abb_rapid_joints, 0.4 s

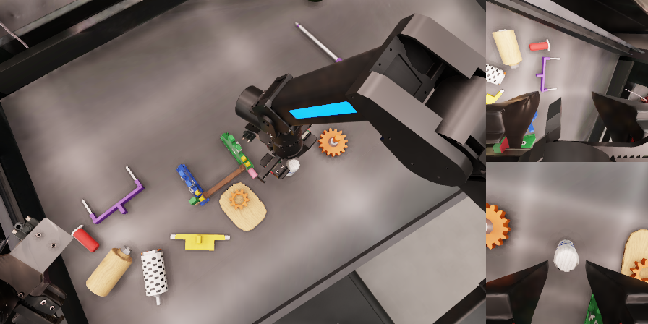R joints 16 161 97 -40 -3 4, 348 -139 83, -26 -4 -97, -22 98 2, 43. L joints 7 112 66 -15 0 87, 443 312 312, 46 6 -88, 87 17 47, 71. Camera 298 22 767, 16 -11 -98, -58 -81 -1
T_ROB_R: MoveAbsJ [16.2,161.2,97.0,-39.7,-2.7,3.8], vmax, fine, tool0;
T_ROB_R: g_MoveTo 43.3;
T_ROB_L: MoveAbsJ [7.2,111.9,66.0,-14.5,0.0,87.1], vmax, fine, tool0;
T_ROB_L: g_MoveTo 70.8;

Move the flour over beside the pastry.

T_ROB_R: MoveAbsJ [15.4,162.2,97.9,-39.6,-3.8,9.5], vmax, fine, tool0;
T_ROB_R: g_MoveTo 44.0;
T_ROB_L: MoveAbsJ [7.2,112.0,66.1,-14.4,0.0,87.1], vmax, fine, tool0;
T_ROB_L: g_MoveTo 71.0;
